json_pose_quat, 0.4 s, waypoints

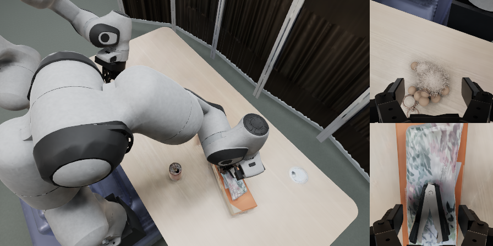R 486 -368 110, 0 0 -100, -96 26 0, 60. L 274 219 126, -43 -19 -88, -40 92 0, 62. Camera 168 -505 923, 30 43 -86, 83 -56 1
{"right": {"position": [0.486, -0.368, 0.110], "rotation": [0.000, -0.607, 0.795, -0.001], "gripper": 0.060}, "left": {"position": [0.274, 0.219, 0.126], "rotation": [0.239, 0.196, -0.950, 0.050], "gripper": 0.062}}

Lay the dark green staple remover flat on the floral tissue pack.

{"right": {"position": [0.485, -0.368, 0.171], "rotation": [0.001, -0.606, 0.795, -0.001]}, "left": {"rotation": [0.241, 0.191, -0.950, 0.049]}}
